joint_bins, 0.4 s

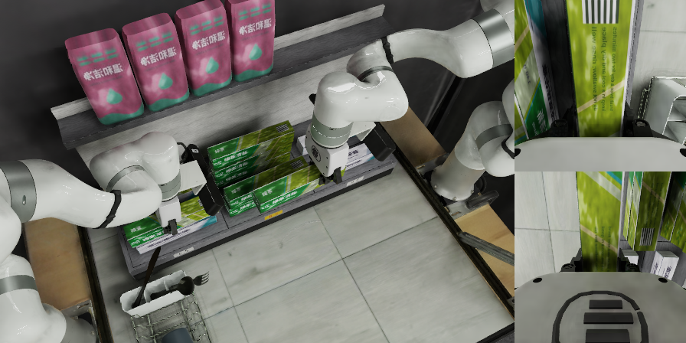R joints -22 -10 13 56 0 64 167, 75 -128 235, 0 -2 -100, 100 5 0, 36. L joints 6 -15 16 35 7 56 16, 143 238 145, -1 12 -99, -100 -3 1, 39. Camera -322 210 1070, 47 -21 -86, -40 -92 1

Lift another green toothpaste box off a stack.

128 128 128 128 128 128 128 74 128 131 128 126 128 122 128 193
